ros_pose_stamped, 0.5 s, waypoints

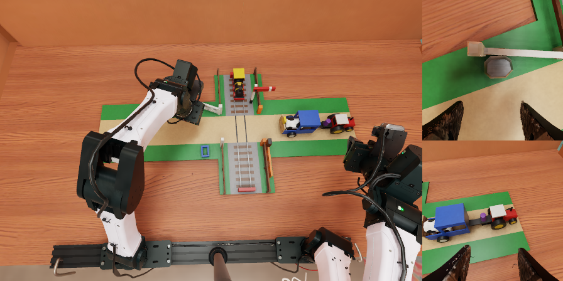R 263 -359 191, 79 -20 -58, -23 -97 1, 44. L 423 96 58, 25 -12 -96, -34 -94 3, 59. Camera 61 35 795, 34 -1 -94, -3 -100 0
right_pose: {position: {x: 0.2630, y: -0.3587, z: 0.1907}, orientation: {x: 0.882, y: -0.103, z: 0.457, w: 0.059}}
right_gripper: {position: 0.0437}
left_pose: {position: {x: 0.4230, y: 0.0963, z: 0.0578}, orientation: {x: 0.975, y: -0.169, z: 0.137, w: 0.039}}
left_gripper: {position: 0.0589}

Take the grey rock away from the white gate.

right_pose: {position: {x: 0.2581, y: -0.3574, z: 0.1840}, orientation: {x: 0.882, y: -0.113, z: 0.453, w: 0.057}}
right_gripper: {position: 0.0430}
left_pose: {position: {x: 0.4327, y: 0.0876, z: 0.0622}, orientation: {x: 0.970, y: -0.182, z: 0.154, w: 0.038}}
left_gripper: {position: 0.0585}
